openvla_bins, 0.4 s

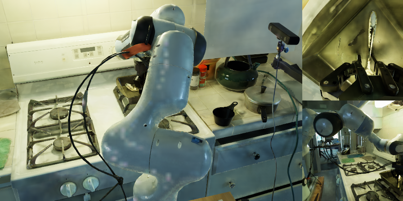R -41 -52 1460, 0 84 54, -44 48 -76, 28. Camera 769, 0 -84 -54

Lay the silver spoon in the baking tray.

128 85 101 128 128 128 173
